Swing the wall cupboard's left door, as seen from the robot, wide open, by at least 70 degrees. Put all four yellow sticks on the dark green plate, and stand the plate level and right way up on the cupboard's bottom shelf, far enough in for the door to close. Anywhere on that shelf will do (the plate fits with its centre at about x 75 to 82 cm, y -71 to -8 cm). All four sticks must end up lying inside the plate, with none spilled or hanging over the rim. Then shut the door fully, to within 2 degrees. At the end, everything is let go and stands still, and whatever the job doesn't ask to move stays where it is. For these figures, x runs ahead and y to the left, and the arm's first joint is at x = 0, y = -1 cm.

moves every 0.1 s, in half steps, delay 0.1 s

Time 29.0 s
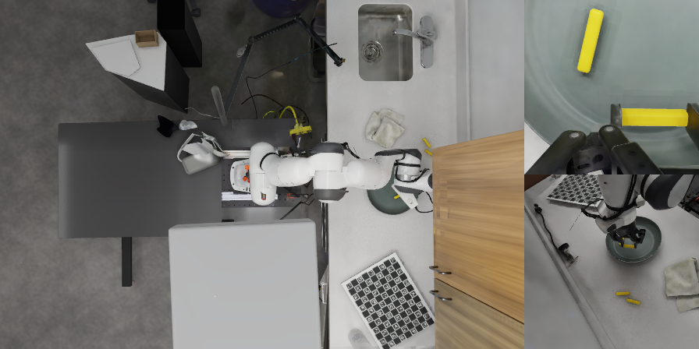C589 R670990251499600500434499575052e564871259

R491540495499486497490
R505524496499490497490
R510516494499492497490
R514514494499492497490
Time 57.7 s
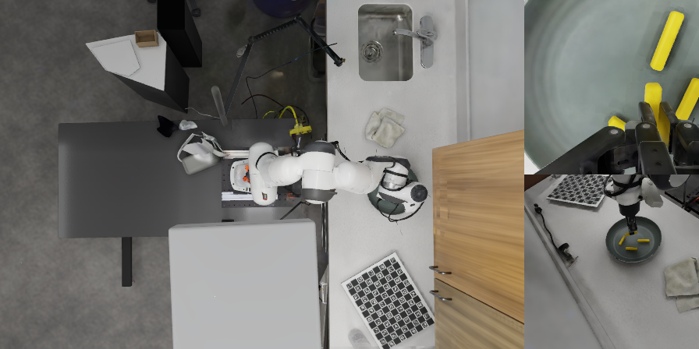C589 R657986240505600503544495589010e554862259

R473552465498494495490
R500540482498496495490
R519530490
R531516492
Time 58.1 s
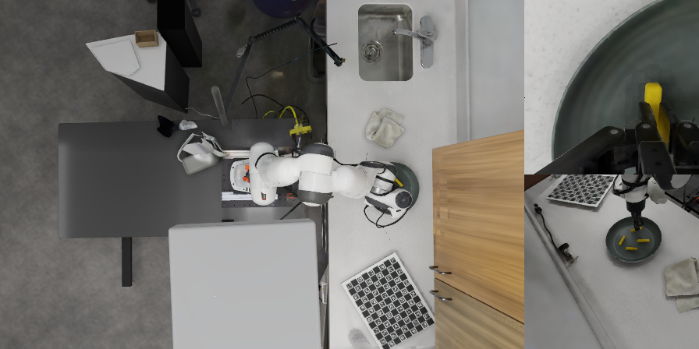C589 R647995235505600503542495591010e552861257

R536508492
R537500490
R535498489
R535498489500502496520
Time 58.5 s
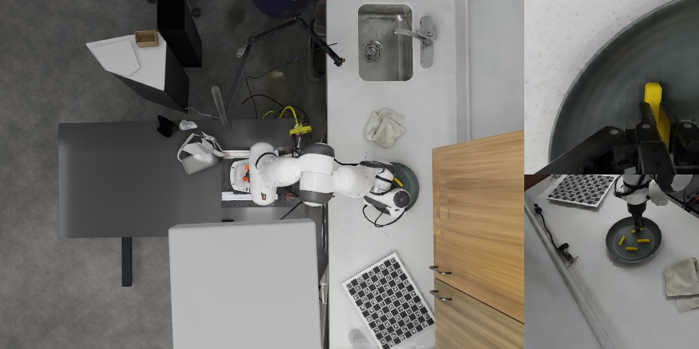C589 R647997236505600503541495591010e552861257

R535496489500502496520
R533494488500502496519
R530492491499500497509
R521480495
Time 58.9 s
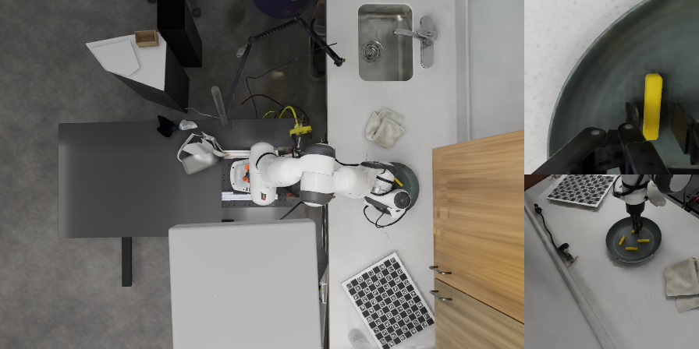C589 R649997235507600503542495591030e553862257

R513468498
R493438501
R475410500
R420396501
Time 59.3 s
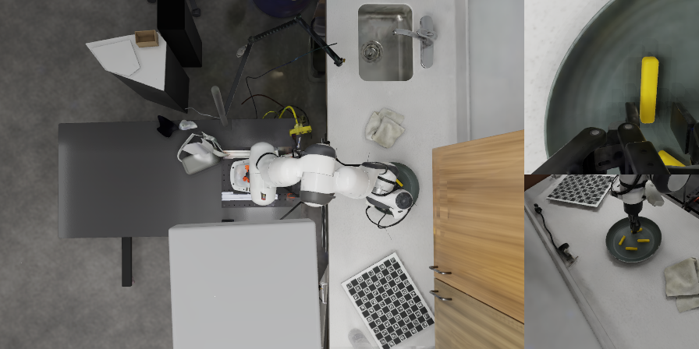C589 R652994234508600503541494591031e552861256

R373392501
R323412502
R294430509
R294450514
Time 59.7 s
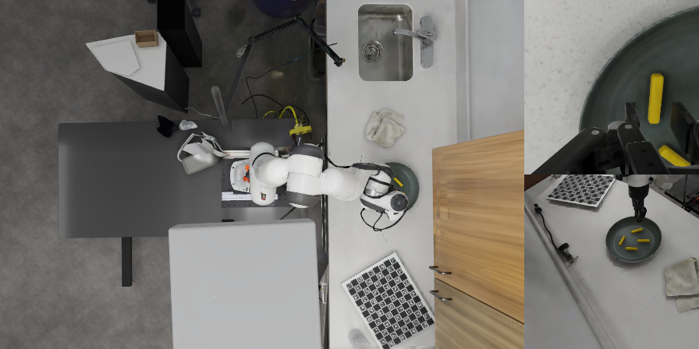C589 R637982233508600503540495591031e535853256

R309462515
R351470512500504500510
R389476509499504497510
R431480507499504497507
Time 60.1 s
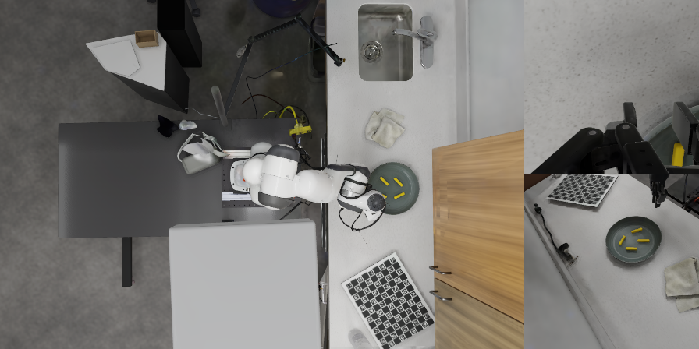C589 R616979234506600503540495592037e518848255

R460484504
R479488500
R488490498
R488492496
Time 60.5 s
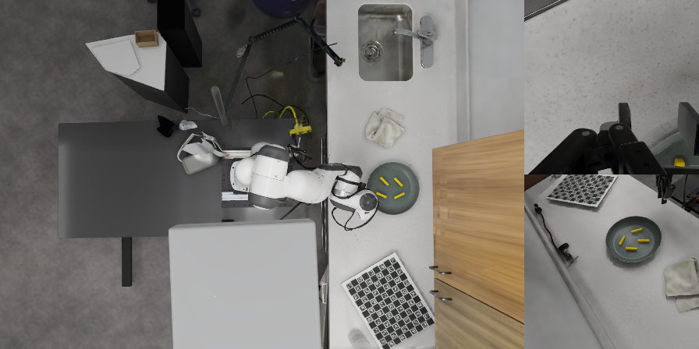C589 R611978235507600504540494591041e510847255

R490492497
R493492501
R496494503
R500496504
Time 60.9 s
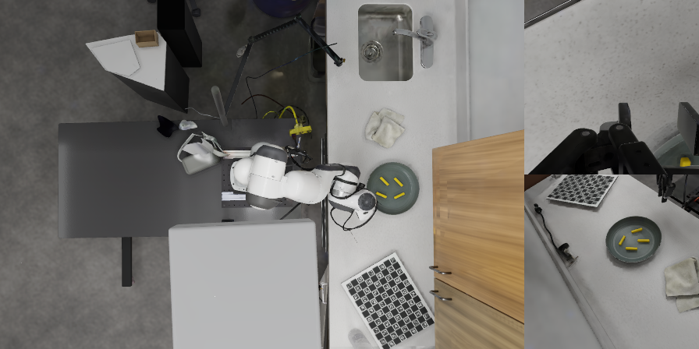C589 R609977234507600502541495591041e508847255

R500500504
R503502504
R501502503
hold
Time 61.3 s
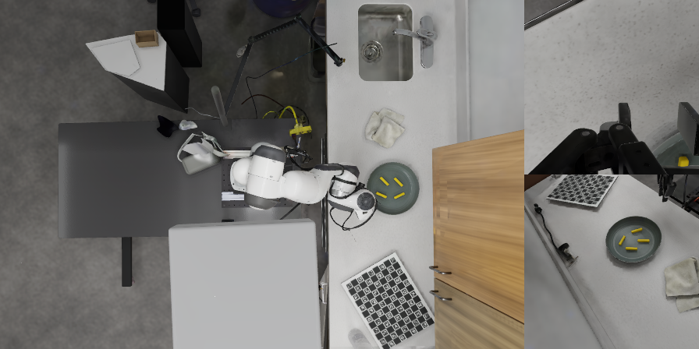C589 R609977235508600503542494591041e507847255

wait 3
R505496498e503500499
R516482495496498495500e496500498
R533458488491494491500e484500496
R555426481486492484500e471502491
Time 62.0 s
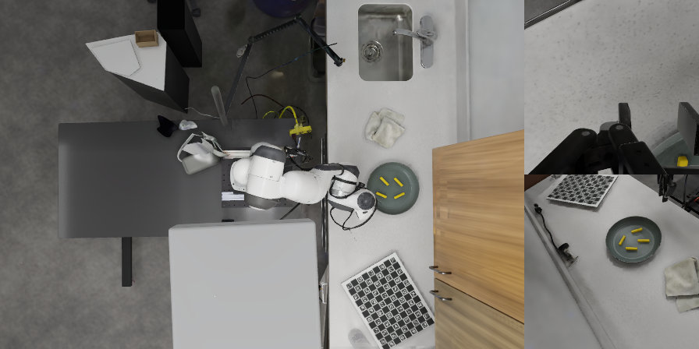C589 R610976234509600501540496591041e506847254

R573392477481488476500e455502487
R585362472478486468500e442504481
R590334470475486462500e431508473
R592310467473486457500e424512465
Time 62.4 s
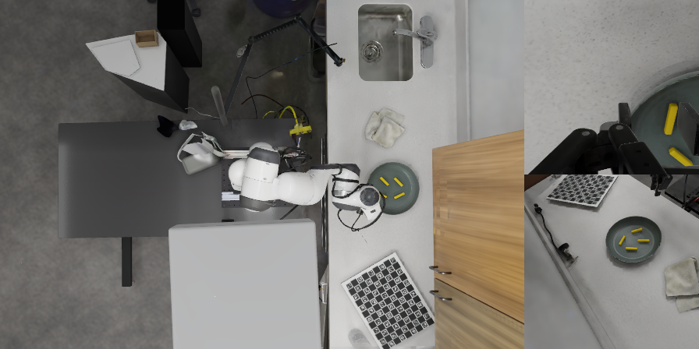C589 R622959230523597491534501594041e500848252

R589288463470488453500e419518456
R584272460471488448500e419524444
R573260455472490447500e422530434
R561254448473492443500e425536424
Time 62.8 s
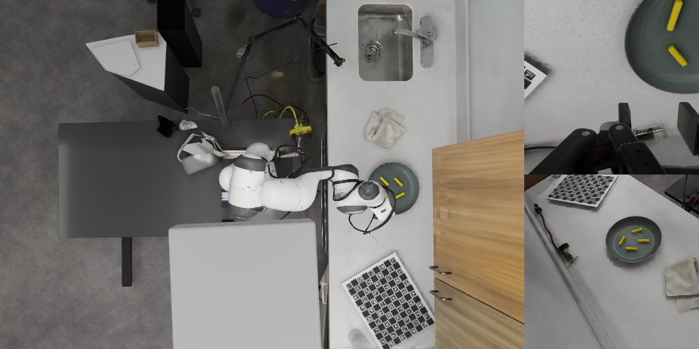C589 R634932225544587479529508595041e490850246

R547254441476494442500e432542415
R534260432479498441500e440548408
R522272423482500443500e450554402
R515290415486502445500e463558399
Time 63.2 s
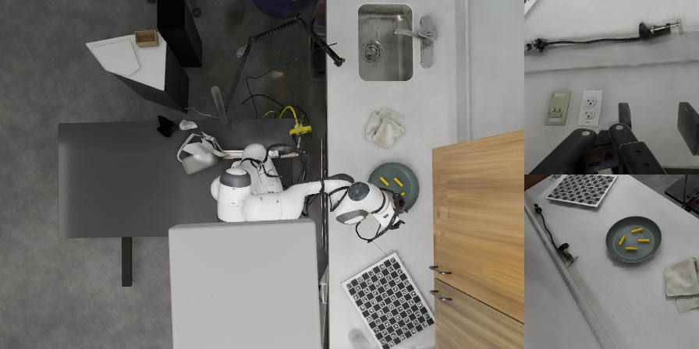C589 R641896214568566469531512594041e480856234

R508312407489504447500e475562397
R504336403492504451500e485564400
R502360402495504454500e495564402
R503382404496504460500e503564409
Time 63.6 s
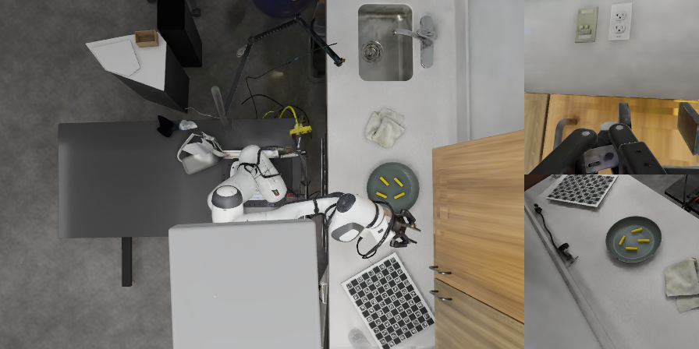C589 R642869199582543463537509592041e475865220

R504404410498504465500e510560417
R508422421500504470500e516554427
R508438432500504475500e518546440
R507450447499502481500e517536455
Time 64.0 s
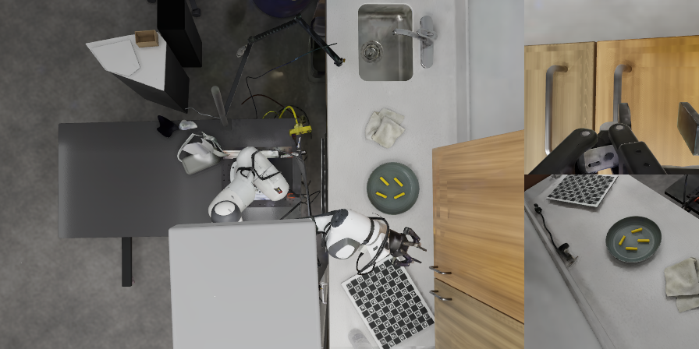C589 R642857183587527459542502591041e475874208

R507460465498502487500e514524469
R505466482497500492500e511512483
R504468493496500495500
R502470496
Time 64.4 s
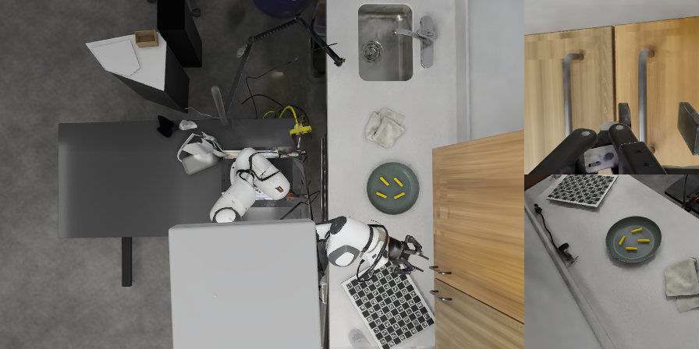C589 R643856179588524459543499590041e476878204

R501472498
R501472498
R501472498
R501474498
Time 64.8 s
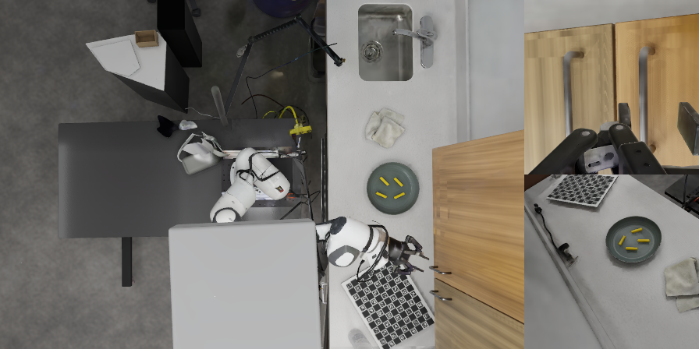C589 R643854179588523459543499590041e477878204

R502480501
R500490500
hold
hold
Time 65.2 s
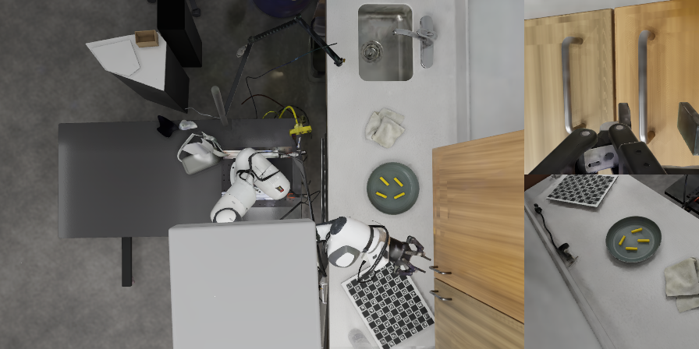C589 R643852179589521459542499591041e477878203

hold
hold
hold
hold
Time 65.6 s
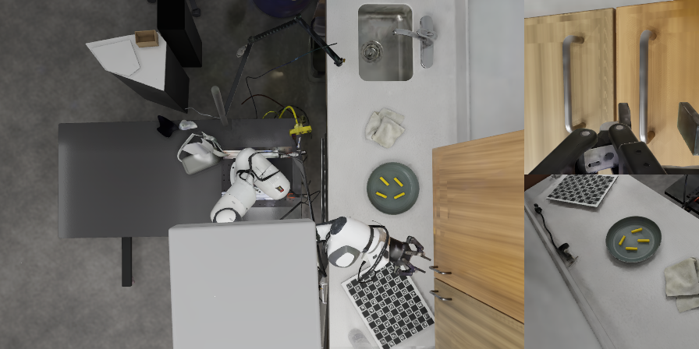C589 R643852179588522459542500591041e477878203

hold
R516506490502500501494
R532508478503500504494
R552512469
R569514464
R566512469
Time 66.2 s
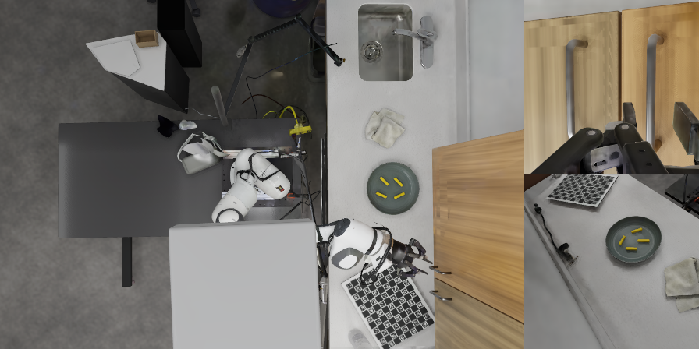C589 R646853176588523458543501590034e480877203

R558508476
R537502486
R522500489
R510498494499498497466
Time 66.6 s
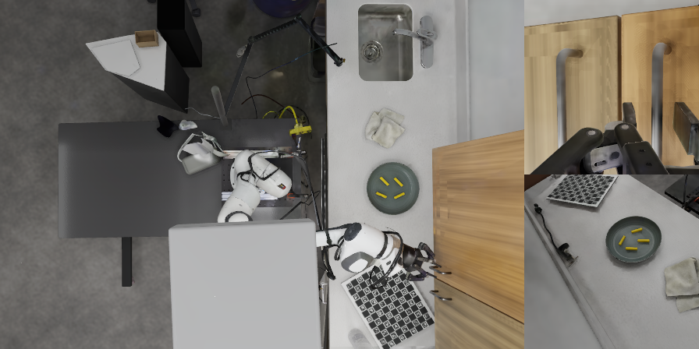C589 R654856173587525458544501590034e487876201

R507498495499498497466
R506498497499498497470
R505498498499498497480
R505498496499498497490
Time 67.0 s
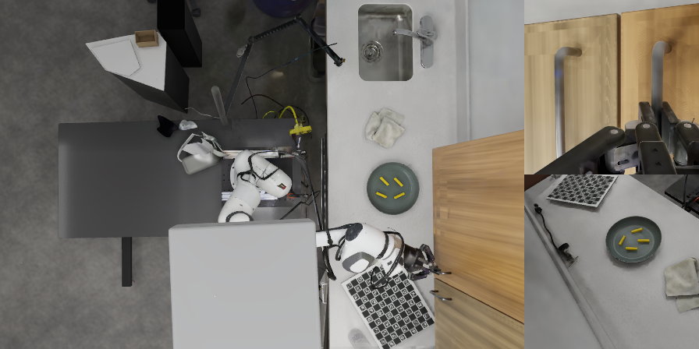C589 R654855174587525458543501590009e488875201

R504498493499498497491
R504498493499498497491
R504498493499498497491
R504498493
R504498493
R504498493
R504498493
R497500494499500497491
R488502493501502498491
R466502496501508498491
R445502498501514498491
R412502504501524498491
R384502509502530501491
